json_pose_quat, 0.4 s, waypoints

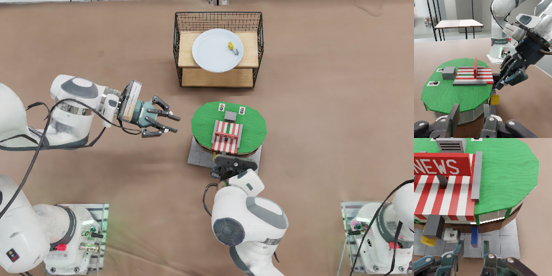R 181 -35 128, 60 -13 -79, -19 -98 2, 28. L 292 151 224, -19 -91 -37, -98 21 -1, 31. Camera -41 28 1065, 32 2 -95, -1 -100 -3
{"right": {"position": [0.181, -0.035, 0.128], "rotation": [0.040, 0.941, -0.087, 0.325], "gripper": 0.028}, "left": {"position": [0.292, 0.151, 0.224], "rotation": [0.433, 0.517, -0.647, 0.356], "gripper": 0.031}}

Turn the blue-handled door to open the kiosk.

{"right": {"position": [0.185, -0.035, 0.126], "rotation": [0.034, 0.942, -0.084, 0.323]}}
